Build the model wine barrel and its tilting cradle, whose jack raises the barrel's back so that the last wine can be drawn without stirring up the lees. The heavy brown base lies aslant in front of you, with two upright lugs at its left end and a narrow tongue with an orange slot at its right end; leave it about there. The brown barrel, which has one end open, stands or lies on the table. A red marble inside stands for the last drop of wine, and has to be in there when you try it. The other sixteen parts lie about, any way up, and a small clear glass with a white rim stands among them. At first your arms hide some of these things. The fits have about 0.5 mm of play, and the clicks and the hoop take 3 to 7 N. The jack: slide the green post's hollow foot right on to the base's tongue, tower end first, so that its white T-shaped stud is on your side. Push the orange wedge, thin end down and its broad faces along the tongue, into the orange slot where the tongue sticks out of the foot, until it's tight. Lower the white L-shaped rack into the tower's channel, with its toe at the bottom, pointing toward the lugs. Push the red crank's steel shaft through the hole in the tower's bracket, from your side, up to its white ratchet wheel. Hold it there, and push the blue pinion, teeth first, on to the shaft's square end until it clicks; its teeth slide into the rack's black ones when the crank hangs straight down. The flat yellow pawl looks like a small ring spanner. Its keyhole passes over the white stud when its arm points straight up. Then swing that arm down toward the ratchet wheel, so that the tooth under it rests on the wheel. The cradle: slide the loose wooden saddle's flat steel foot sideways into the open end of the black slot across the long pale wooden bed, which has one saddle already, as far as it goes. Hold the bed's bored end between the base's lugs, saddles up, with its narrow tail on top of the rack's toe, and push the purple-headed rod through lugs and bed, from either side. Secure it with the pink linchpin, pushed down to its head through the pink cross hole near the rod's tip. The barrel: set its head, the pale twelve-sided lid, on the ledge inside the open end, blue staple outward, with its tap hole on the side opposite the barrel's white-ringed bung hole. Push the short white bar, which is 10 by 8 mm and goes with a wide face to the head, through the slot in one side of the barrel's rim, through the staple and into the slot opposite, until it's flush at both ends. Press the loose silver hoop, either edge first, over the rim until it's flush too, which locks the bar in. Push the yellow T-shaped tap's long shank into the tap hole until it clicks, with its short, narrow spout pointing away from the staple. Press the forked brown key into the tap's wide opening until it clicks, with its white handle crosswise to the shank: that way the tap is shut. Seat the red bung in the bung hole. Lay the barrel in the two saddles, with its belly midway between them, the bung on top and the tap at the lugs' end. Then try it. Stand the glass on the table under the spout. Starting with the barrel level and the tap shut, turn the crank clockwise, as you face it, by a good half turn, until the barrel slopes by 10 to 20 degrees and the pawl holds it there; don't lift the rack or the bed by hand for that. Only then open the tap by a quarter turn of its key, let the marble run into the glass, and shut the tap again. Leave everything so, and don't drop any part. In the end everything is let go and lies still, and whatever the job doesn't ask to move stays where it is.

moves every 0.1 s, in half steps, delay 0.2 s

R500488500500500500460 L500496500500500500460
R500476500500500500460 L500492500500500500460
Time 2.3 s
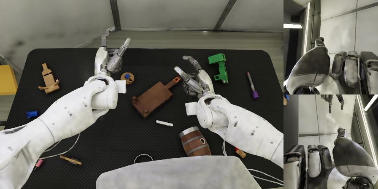C565 R537654348415488551461449423095e613620248 L486632363575473560451539578096e422613256

R502470502500500500480 L498490500500500500479
R502470502 L498490502e497514490
R500472500 L498490502e497520488
R500472500 L498494500
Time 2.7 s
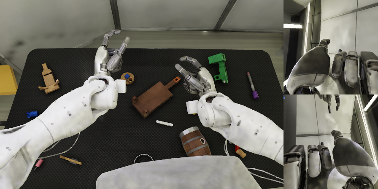C565 R537649348415488551461449423052e614618248 L486631363575473560451539578052e422612255

R502472502 L500492500
R502472502 L500492500
R500474500 L498494500
R500478500 Le501516490
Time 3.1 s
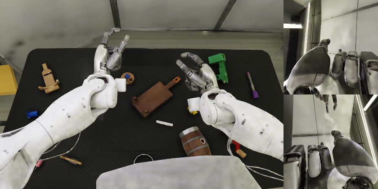C565 R537643348415488551461449423052e616615247 L486629363575473560451539578051e421615254

R502480502 Le503520490
R502482502 L500504500
R500484500
R500486500
